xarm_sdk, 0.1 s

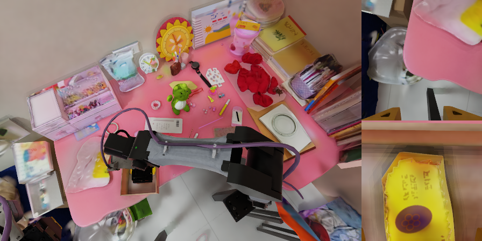R 282 65 53, 10 20 -97, 89 -46 0, 69. L 219 300 239, 41 8 -91, 17 -98 -1, 24. Camera 115 10 702, 34 -21 -92, -52 -85 0
right.set_servo_cartesian([281.6, 65.3, 53.1, -179.8, -13.0, 62.5])
right.set_gripper_position(627)
left.set_servo_cartesian([219.1, 300.5, 238.8, -179.5, -24.4, 9.9])
left.set_gripper_position(216)

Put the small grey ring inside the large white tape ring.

right.set_servo_cartesian([287.7, 64.1, 111.8, -180.0, -14.1, 63.4])
right.set_gripper_position(579)
left.set_servo_cartesian([219.0, 300.4, 238.6, -179.5, -24.4, 9.8])
left.set_gripper_position(215)
